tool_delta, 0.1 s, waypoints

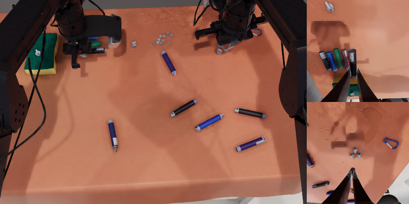R 169 790 503, 0 100 -1, 97 1 25, 3. L -169 799 497, 2 100 2, 5 2 -100, 12. Camera 850, 0 91 42, 100 0 0

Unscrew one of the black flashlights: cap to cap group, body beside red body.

R496501502499498500497 L492497501502496500488
